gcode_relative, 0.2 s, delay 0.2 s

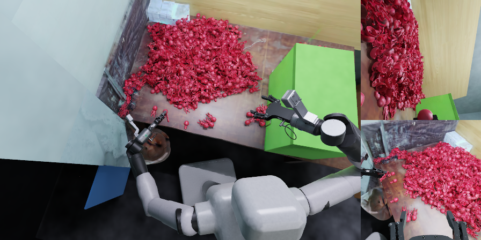R 376 -135 490, 63 51 -58, 66 -75 6, 70. L 508 265 141, 67 -74 -8, -3 -14 99, 26. Camera 168 219 1221, 26 -4 -97, -15 -99 0

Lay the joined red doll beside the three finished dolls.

T2 G91 G1 X-2.0 Y6.9 Z10.8 A-8.6 B0.8 C2.0 S16.1
